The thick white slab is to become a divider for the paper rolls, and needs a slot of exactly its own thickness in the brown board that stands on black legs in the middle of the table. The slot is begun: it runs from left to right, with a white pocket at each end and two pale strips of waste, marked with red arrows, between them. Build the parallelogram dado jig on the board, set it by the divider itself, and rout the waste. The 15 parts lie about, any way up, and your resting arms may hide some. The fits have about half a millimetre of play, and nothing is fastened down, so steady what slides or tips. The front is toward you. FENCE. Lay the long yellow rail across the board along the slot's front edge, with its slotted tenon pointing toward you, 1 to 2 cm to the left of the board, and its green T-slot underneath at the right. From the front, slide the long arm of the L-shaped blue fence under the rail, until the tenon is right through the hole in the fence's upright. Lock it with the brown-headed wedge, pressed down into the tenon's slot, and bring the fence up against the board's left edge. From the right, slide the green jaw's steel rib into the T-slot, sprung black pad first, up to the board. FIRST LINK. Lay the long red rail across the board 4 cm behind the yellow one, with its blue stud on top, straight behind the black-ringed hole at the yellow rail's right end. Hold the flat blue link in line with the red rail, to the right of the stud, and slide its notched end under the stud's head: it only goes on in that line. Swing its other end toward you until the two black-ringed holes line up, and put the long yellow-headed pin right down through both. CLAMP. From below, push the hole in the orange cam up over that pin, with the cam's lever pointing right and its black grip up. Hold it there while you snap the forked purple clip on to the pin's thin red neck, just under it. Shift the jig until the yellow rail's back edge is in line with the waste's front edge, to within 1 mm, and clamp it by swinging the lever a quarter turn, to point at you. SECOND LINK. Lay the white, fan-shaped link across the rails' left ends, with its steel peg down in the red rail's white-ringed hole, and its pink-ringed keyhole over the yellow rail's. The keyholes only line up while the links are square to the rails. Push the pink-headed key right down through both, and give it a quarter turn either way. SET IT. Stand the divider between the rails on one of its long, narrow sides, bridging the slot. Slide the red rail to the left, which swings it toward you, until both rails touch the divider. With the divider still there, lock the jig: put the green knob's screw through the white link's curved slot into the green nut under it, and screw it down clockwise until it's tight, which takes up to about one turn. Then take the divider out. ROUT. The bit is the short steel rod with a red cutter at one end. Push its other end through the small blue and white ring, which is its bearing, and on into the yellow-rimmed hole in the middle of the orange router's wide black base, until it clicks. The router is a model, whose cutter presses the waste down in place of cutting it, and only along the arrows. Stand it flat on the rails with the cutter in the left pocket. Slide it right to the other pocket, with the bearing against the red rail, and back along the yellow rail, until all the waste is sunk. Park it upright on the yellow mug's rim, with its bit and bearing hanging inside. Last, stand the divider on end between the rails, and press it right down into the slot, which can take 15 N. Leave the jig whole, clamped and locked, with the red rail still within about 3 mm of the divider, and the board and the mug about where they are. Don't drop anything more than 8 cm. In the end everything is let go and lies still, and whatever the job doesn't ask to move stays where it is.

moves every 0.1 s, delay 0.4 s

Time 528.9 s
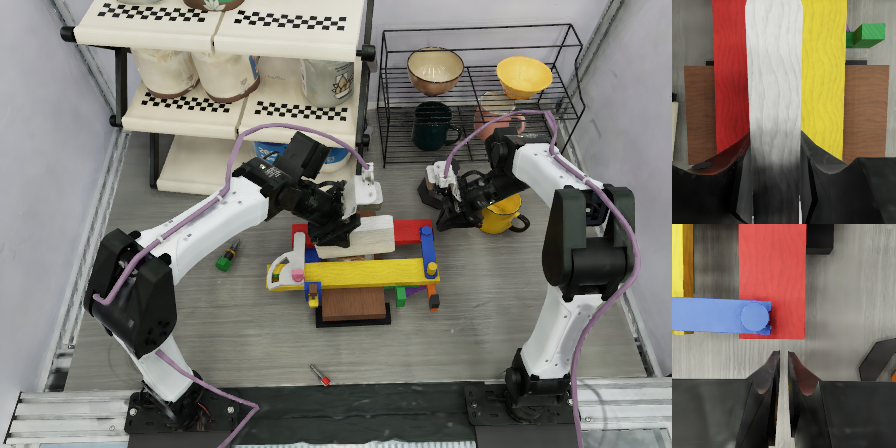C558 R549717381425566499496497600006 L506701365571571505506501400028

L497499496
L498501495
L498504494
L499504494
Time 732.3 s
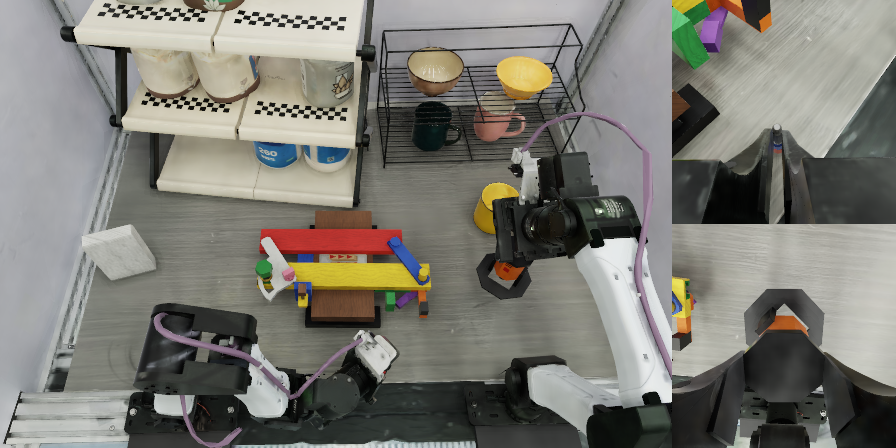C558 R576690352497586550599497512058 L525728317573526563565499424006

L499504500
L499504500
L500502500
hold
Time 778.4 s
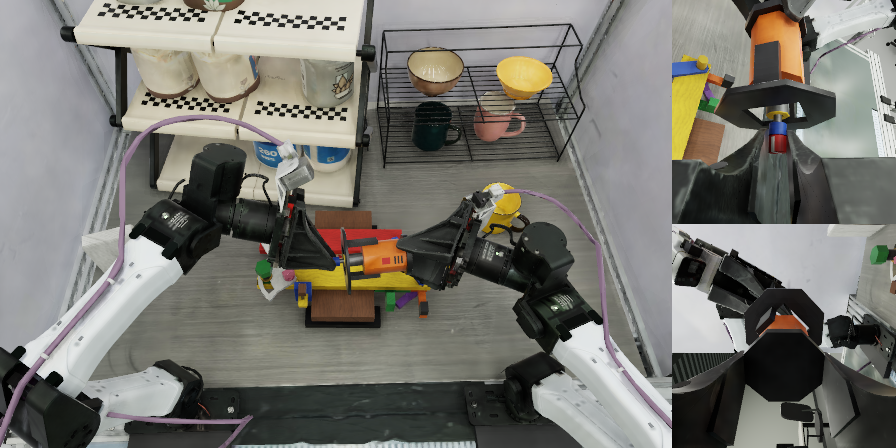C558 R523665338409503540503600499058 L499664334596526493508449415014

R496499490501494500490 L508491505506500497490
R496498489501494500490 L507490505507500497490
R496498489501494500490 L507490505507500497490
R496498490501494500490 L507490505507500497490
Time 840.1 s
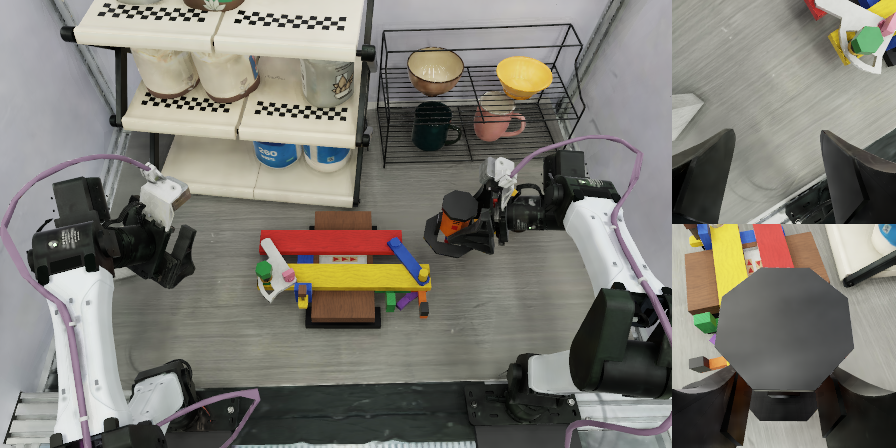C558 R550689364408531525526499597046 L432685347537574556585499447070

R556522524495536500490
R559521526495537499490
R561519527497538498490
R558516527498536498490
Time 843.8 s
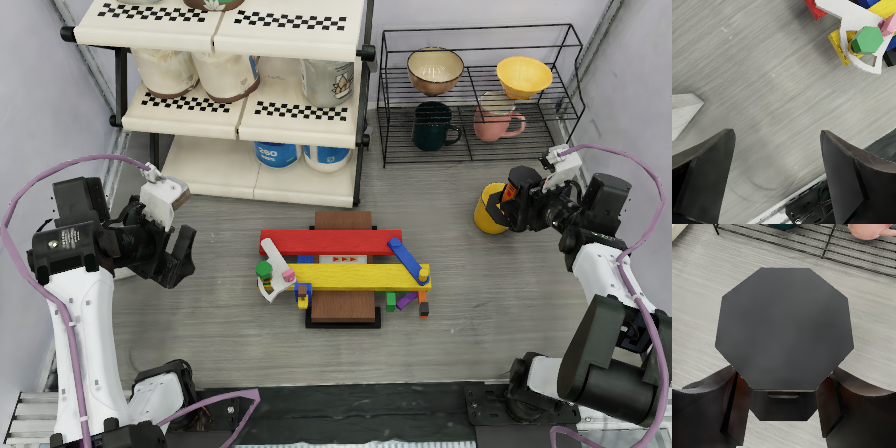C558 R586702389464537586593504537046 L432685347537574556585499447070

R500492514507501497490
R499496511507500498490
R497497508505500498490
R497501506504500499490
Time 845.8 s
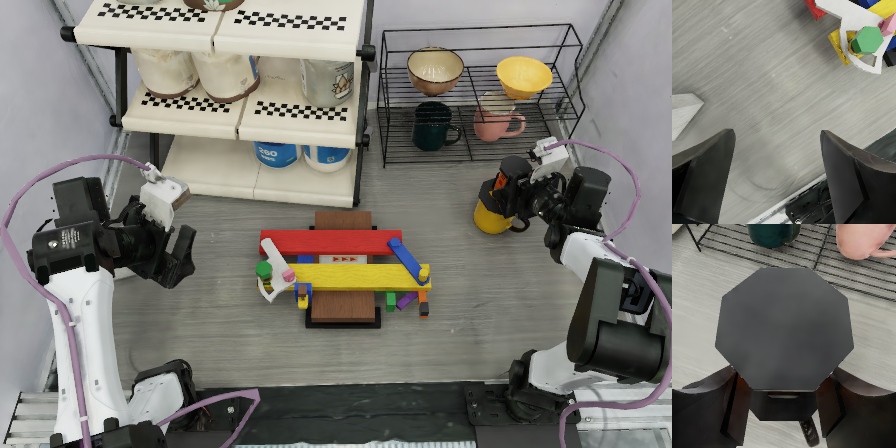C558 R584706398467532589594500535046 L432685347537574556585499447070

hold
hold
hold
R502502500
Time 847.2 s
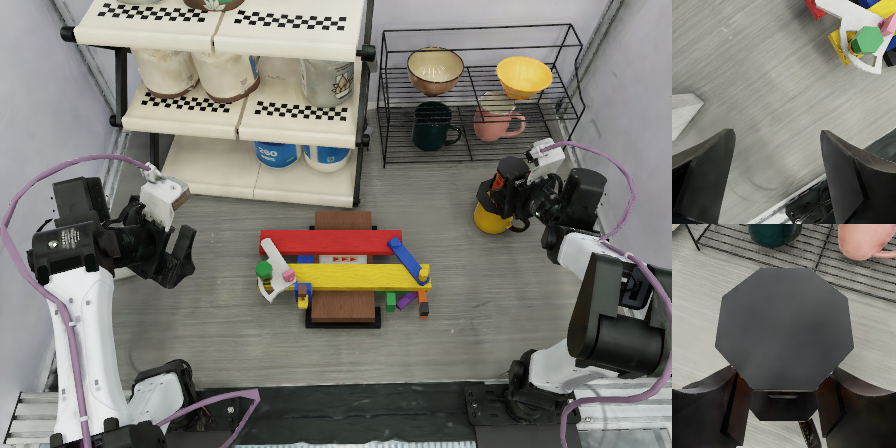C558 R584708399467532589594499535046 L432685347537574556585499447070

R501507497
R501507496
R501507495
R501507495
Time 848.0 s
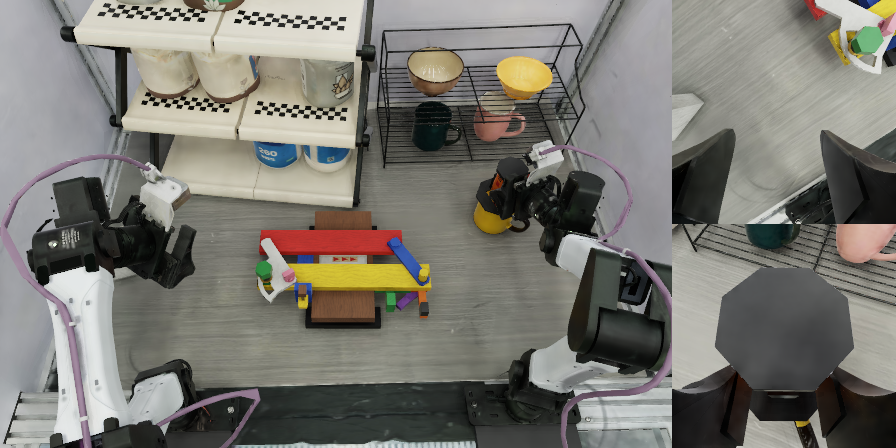C558 R584709400467530590594498535046 L432685347537574556585499447070

R500507496497500501490
R500507496497500501490
R500507496497500500490
R500506497497500500490
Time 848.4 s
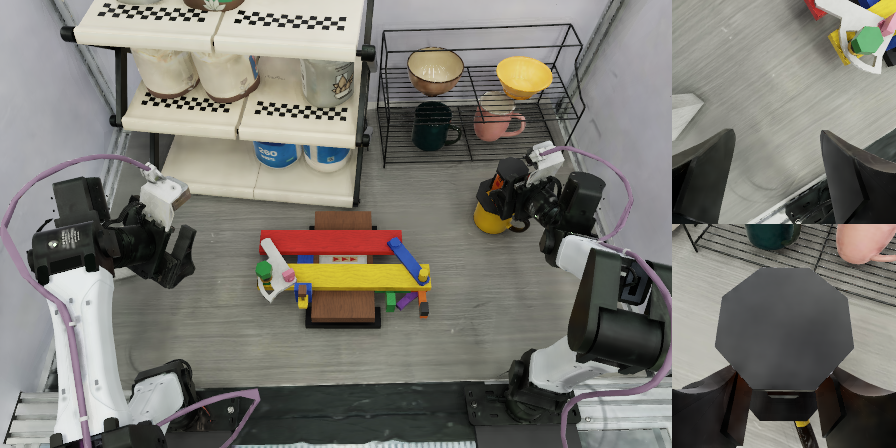C558 R584709400466529590593498536046 L432685347537574556585499447070

R500506497497500500490
R500506497497501500490
R500506497497501500490
R500506497
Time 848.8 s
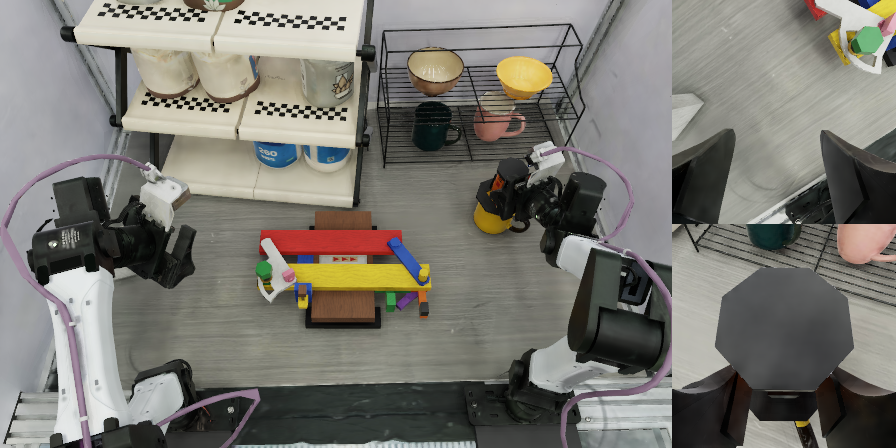C558 R584709399466529589593498536046 L432685347537574556585499447070

R500506497
R500506497
R500506497
R500506498
R500505498
R500505498
R500505498
R500505498
R500505498
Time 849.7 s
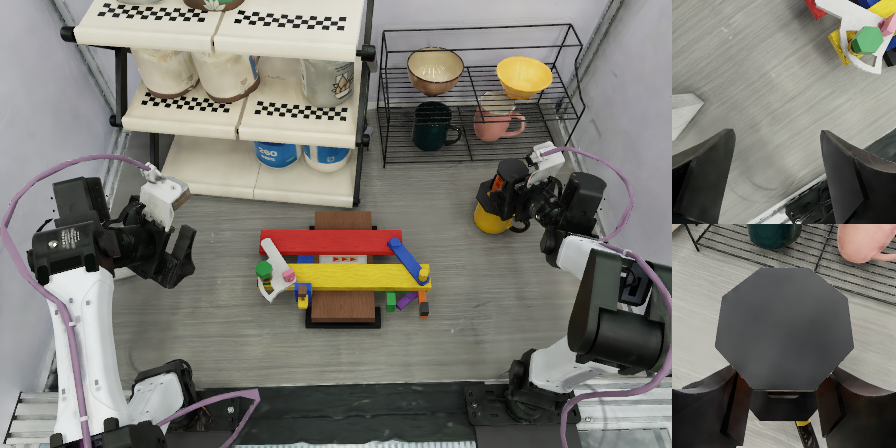C558 R584709399466529589593498536046 L432685347537574556585499447070

R500505499
R501504499
R501504499
R501504499
R501504499
R501503499
R501503499
R500503499
R500503499
R500503499
R501503499
R500502499499500500530
R499501499499500500530
R499501499499500500529
R499489506504499500500
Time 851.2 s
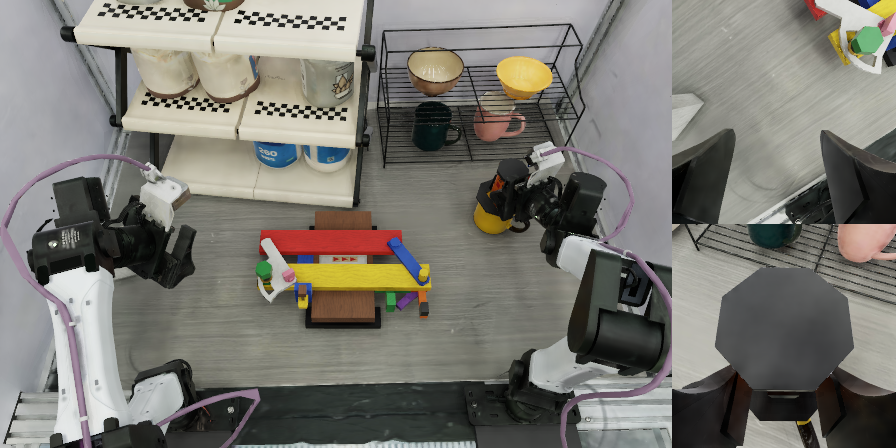C558 R584709399466529589593498536046 L432685347537574556585499447070

R498489505504499501500
R498490505504499501500
R498490505503499501500
R498490505503499501500
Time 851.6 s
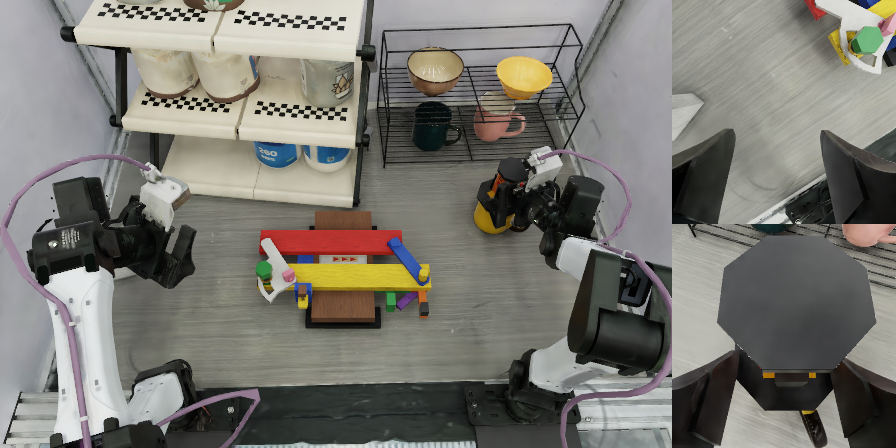C558 R584712397467533588593499536075 L432685347537574556585499447070

R498490505503499501500
R499490505503499501500
R499490505503499501500
R499491505503499500500
R500491505503499500500
R500491505503499500500
R500491505503499499500
R500492504504499499500
R500492504504499499500
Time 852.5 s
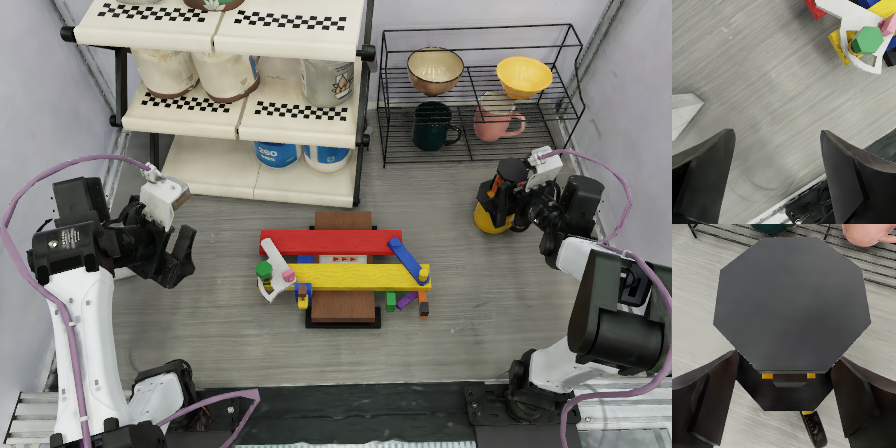C558 R584712397467533588594500535075 L432685347537574556585499447070

R500492503504499499500
R500492503504499499500
R500492503504499499500
R500492503504499499500
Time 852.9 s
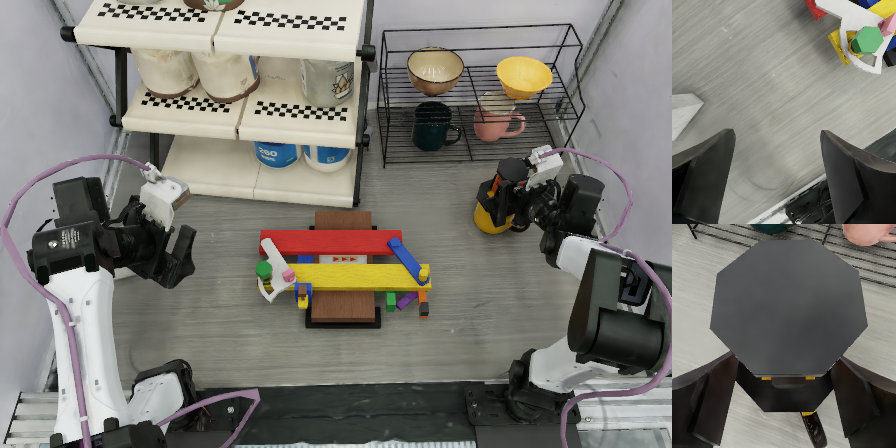C558 R584712398467534588594501535075 L432685347537574556585499447070

R500493503504499499500
R499494502
R500496501
hold
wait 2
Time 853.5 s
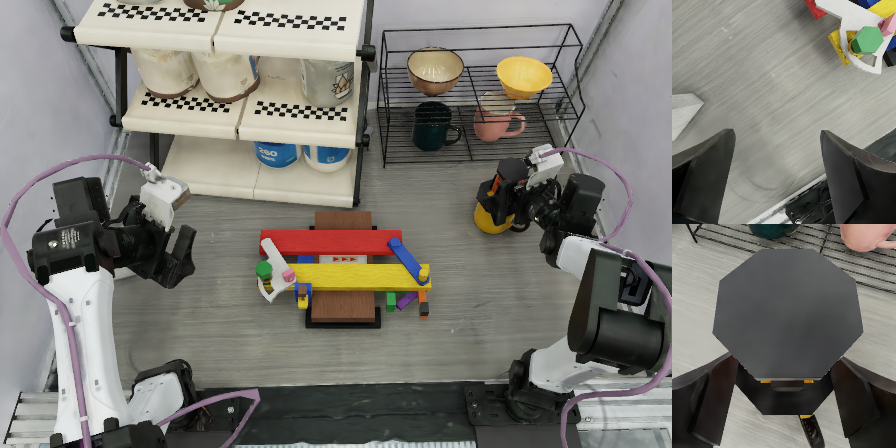C558 R584710398467532589593499535075 L432685347537574556585499447070

hold
R501493494501500499500 L494507510497507503494
R502485489503500499500 L489515520495513507494
R504481484503499499500 L482524533492522512500
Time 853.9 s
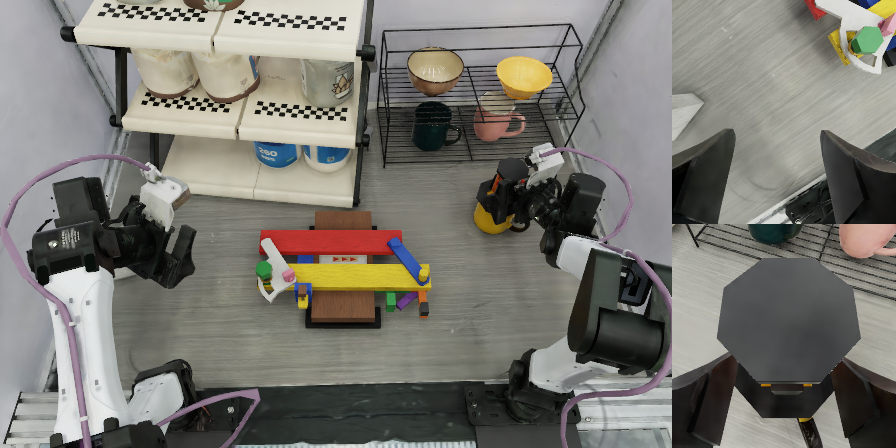C558 R584710399466531589593499536075 L432685347537574556585499447070

R505483479502499499500 L477530541490528515500
R510489467499500499500 L473530544491532518500
R512493457496500499500 L472529542492535520500
R508494446490498499500 L473526539493537520500
R503495440485496499500 L473528538491537520500
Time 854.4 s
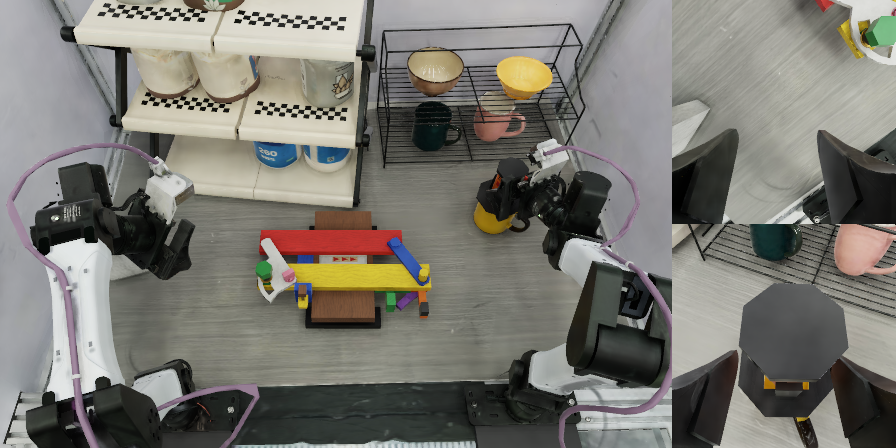C558 R584702398466525591593495537075 L429690353540579546578498437064

R496497437479494499500 L471530525491530517500
R493492437477493498500 L470530513492524514500
R480495436472490495500 L472525497495516510500
R467504433466487493500 L474519493498510506500
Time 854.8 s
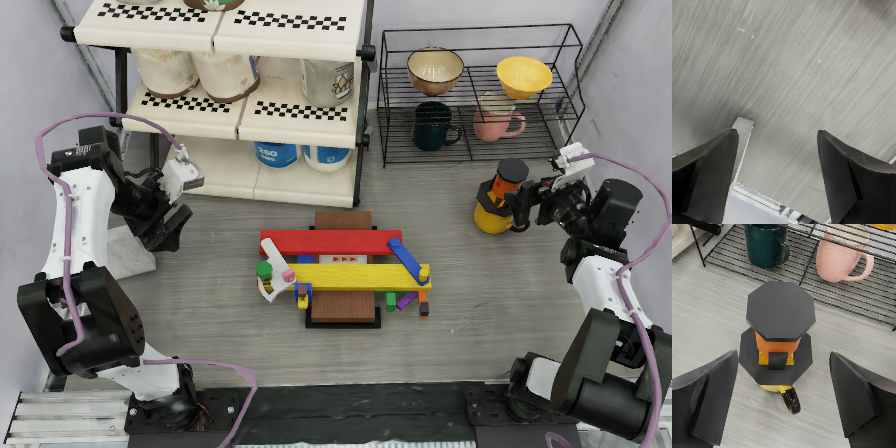C558 R589693387468522592593490535075 L420701369538589525555500417064

R456513432462486492500 L479511492499505504500
R454518431459486490500 L487509491497503502500
R463520436462490490500 L494506492497502502500
R475518443467493489500 L497505493497502501500
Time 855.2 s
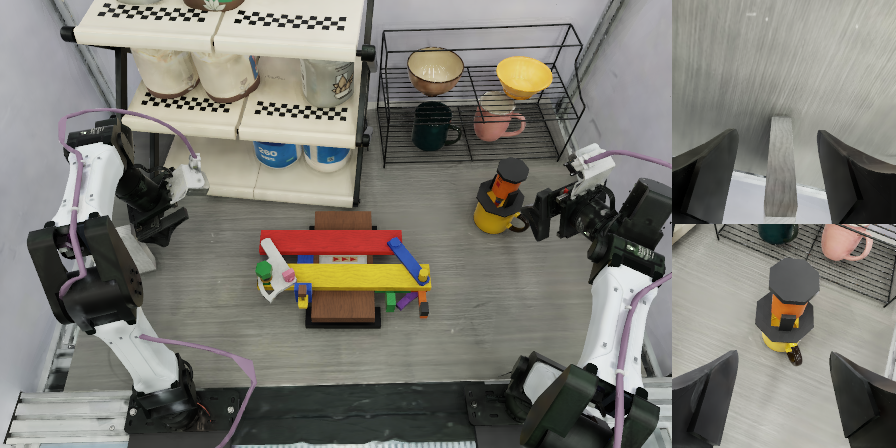C558 R590682373467535587591487540075 L414710375532594512535500406064

R491519458475498492500 L498505492496501501500
R500518470481501494500 L498506492496501501500
R505515481487503496500 L498505492496500501500
R504511487490502497500 L499505493496500500500
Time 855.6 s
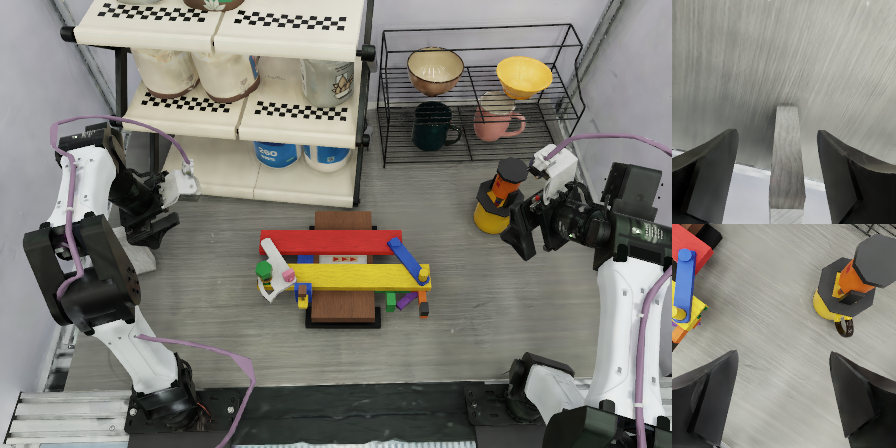C558 R575680359458559569582492557075 L410711375530594512532502405064

R503508490493501498500 L499503494
R502507491493501498500 L500501497
R501506493495500499500 L500500497
R501504495497500499500 L501500497
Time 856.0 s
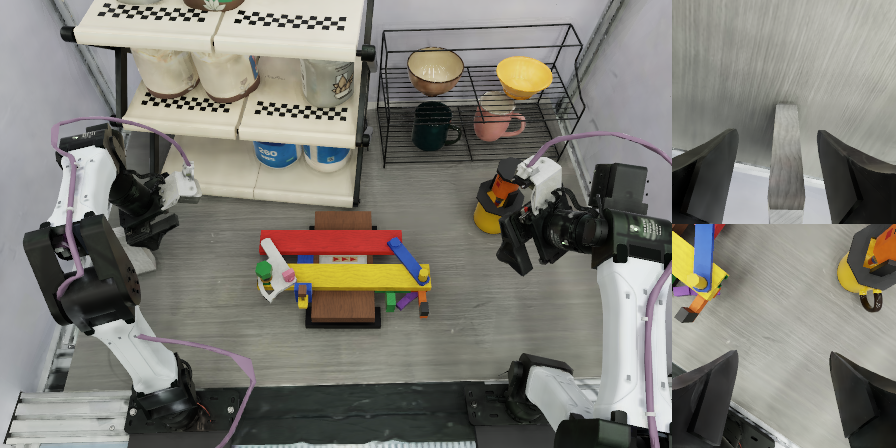C558 R574682353460569560581495559075 L409712374529595511531501405064

R500502498 L501500498
hold
hold
hold
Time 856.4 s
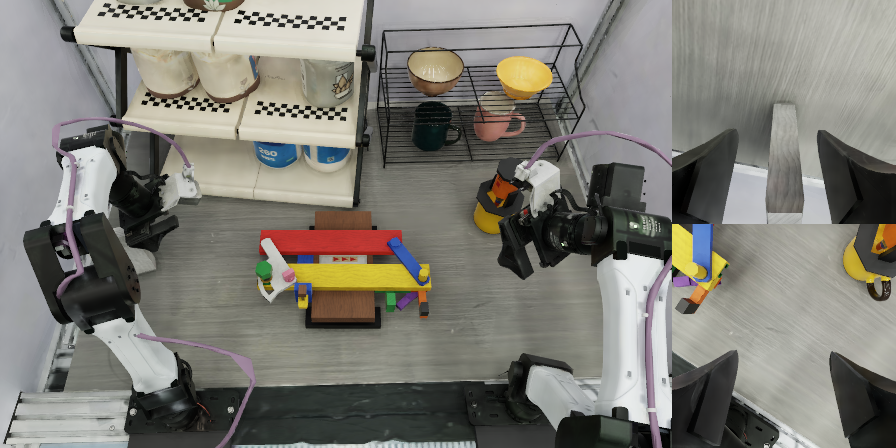C558 R574684351462573556581497558075 L409713374529595510531500405064

hold
L489501496500500500486
L478503493500500500486
L469504490500500500490
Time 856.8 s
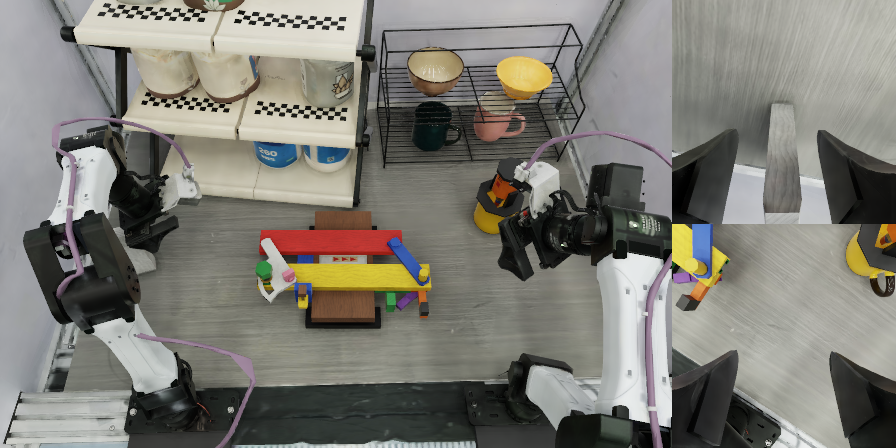C558 R574685350462574556581498558075 L409713373530595509531499405064

L469505490
L474505491500503500500
L485503495500504500500
L488502497501504501500
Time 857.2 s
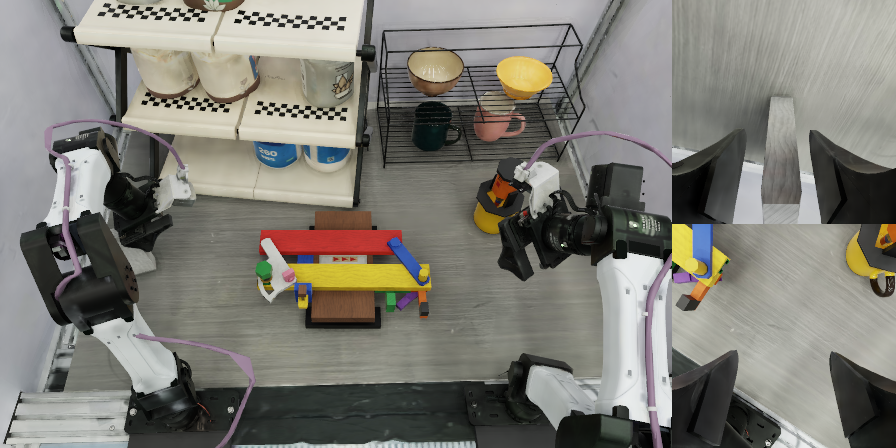C558 R574685350462574556581498558075 L405713372529595510533499406051

L489501498501504501500
L488500498501503501500
L488501497
L492500499
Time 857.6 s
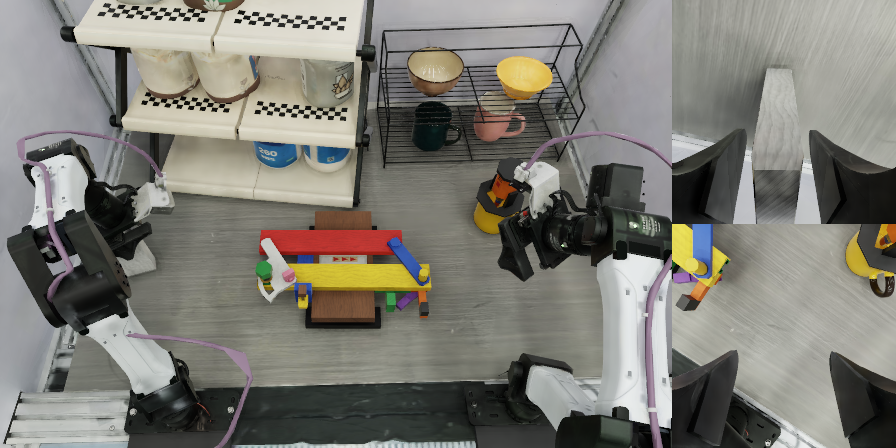C558 R574684350462574556581498558075 L397715369530595509534499406051

L493499500
L493499500
L491499499
L490499499
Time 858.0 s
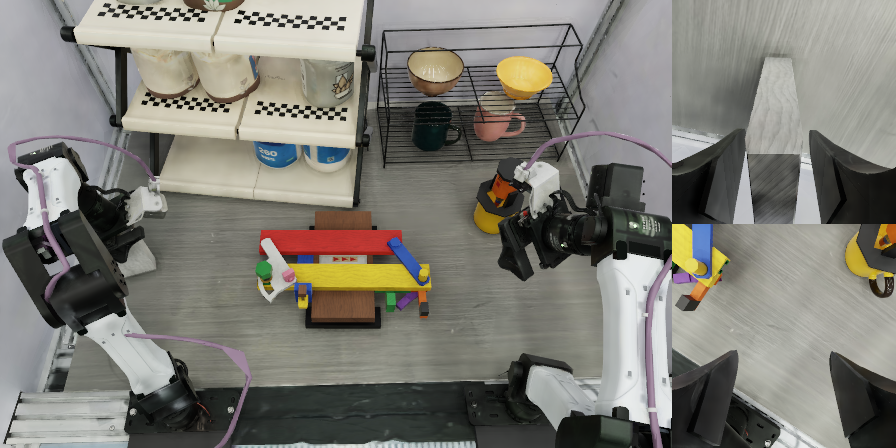C558 R574684350462574556581497558075 L394716367530595509533499405051

L492498501
L495497502
L498496503
L498496504
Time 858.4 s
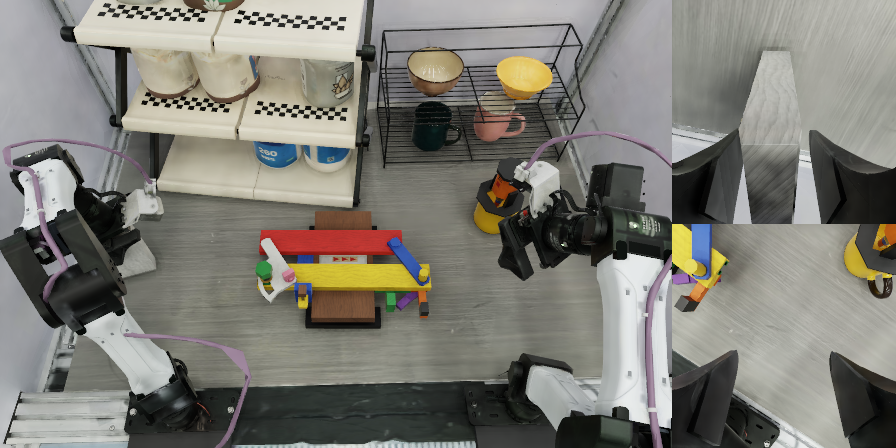C558 R574684351462574556581497558075 L392716366530595509532499405051

L498496504
L498496504
L498496504
L498496504
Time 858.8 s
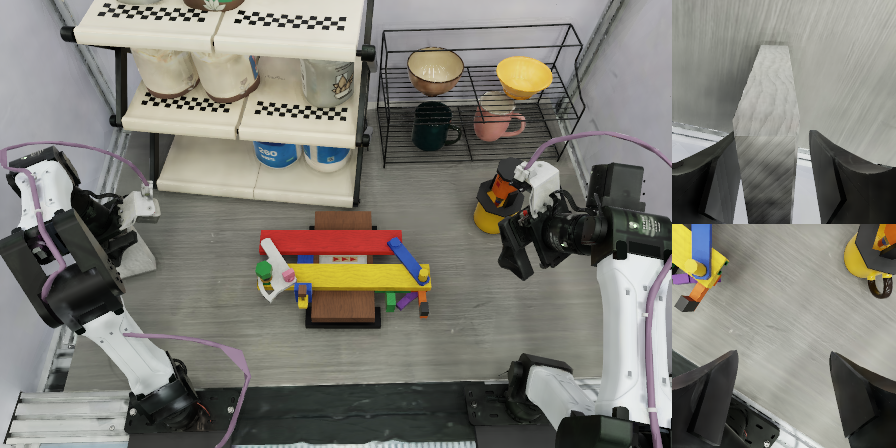C558 R574684351462574556581497558075 L391717366530595508532498405051

L499497503
hold
hold
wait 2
L501500500500501500460
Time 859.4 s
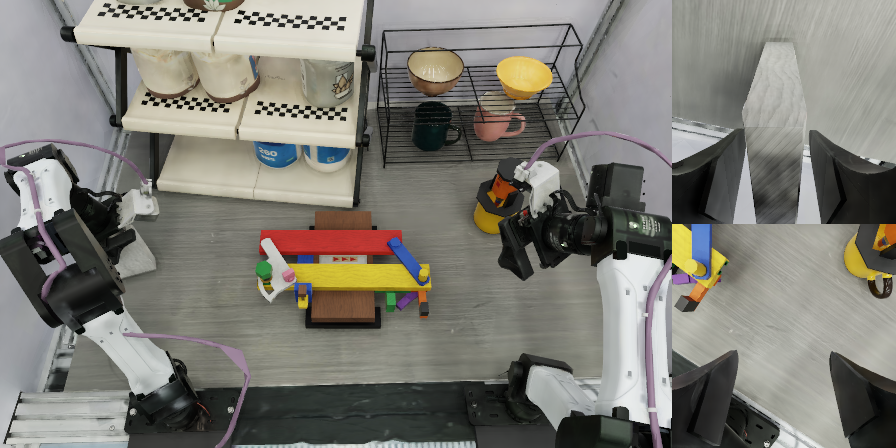C558 R574684351462574556581497558075 L390716367529595509531500405051

L500500500500500500460
L500500500500500500461
L500500500500500500473
L500500500500500500473
L500500500500500500473
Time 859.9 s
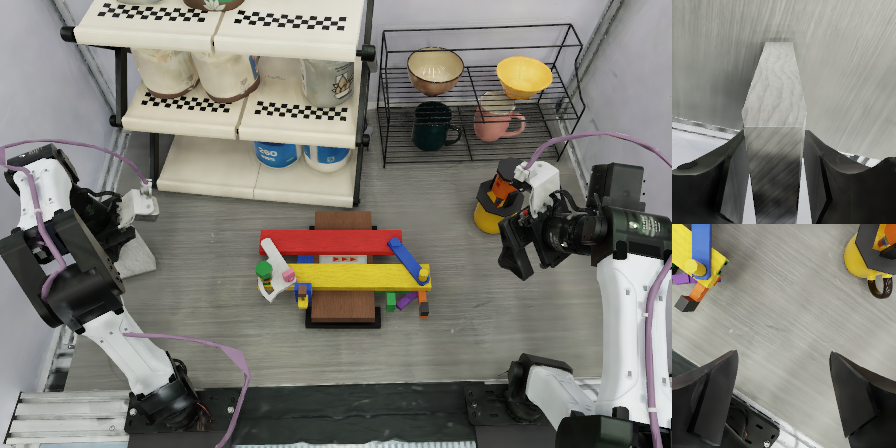C558 R574684351462574556581497558075 L390716367529595509531500405033

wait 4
L509478499502503501490
L517457499505505503490
L528451497505508502490
L539450496506511502490
L542458493504511501490
